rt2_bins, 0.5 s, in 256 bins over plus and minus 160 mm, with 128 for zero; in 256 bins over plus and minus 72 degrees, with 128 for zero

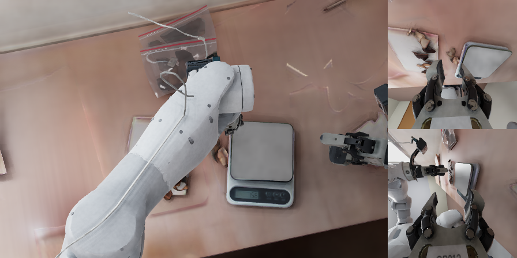R 396 -252 113, 45 82 -36, -8 -37 -93, 67. L 476 -51 72, 1 0 -100, -9 -100 0, 37. Camera 137 64 1297, 28 -6 -96, -21 -98 0

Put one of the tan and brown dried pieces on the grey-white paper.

0 128 128 128 128 128 128 117 128 129 125 128 128 128 181
